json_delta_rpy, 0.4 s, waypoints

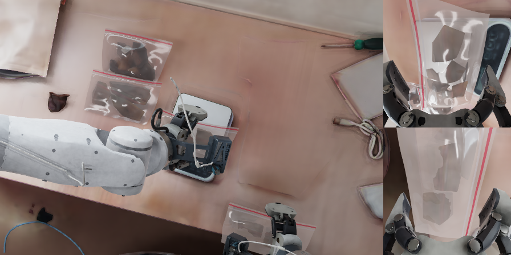R 273 -129 24, 47 30 -83, 87 1 50, 114. L 422 70 59, 51 -36 -78, -84 0 -55, 116. Camera 131 0 1043, 30 8 -95, 25 -97 0

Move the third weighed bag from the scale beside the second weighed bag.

{"right": {"position": {"x": 1.9, "y": -0.7, "z": -2.1}, "rotation": {"roll": 3.5, "pitch": -5.9, "yaw": 1.5}}, "left": {"position": {"x": 4.9, "y": -1.1, "z": -8.4}, "rotation": {"roll": 0.1, "pitch": -0.1, "yaw": -0.4}, "grip": 0.94}}
